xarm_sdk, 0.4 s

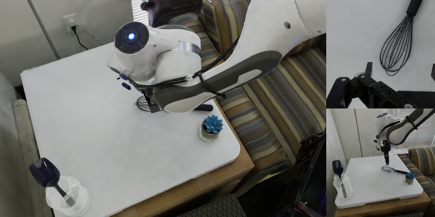R 709 70 122, 6 -23 -97, -75 64 -20, 88. Camera 428 435 875, 26 -40 -88, -84 -54 0
arm.set_servo_cartesian([709.2, 69.8, 121.8, -168.5, -7.4, -131.9])
arm.set_gripper_position(850)

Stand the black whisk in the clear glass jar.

arm.set_servo_cartesian([719.6, 62.1, 97.9, -175.7, -2.0, -142.7])
